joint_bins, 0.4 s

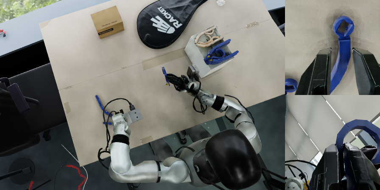R joints -39 -27 43 5 91 -17 31, 333 19 189, 50 68 54, 80 -10 -60, 6. L joints -107 87 -125 -10 -29 21 -50, 236 255 20, -1 -3 -100, -100 -4 1, 19. Camera 172 190 942, 17 -7 -98, -36 -93 0

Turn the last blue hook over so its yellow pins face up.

128 128 128 128 128 128 128 0 116 127 141 144 102 120 99 58
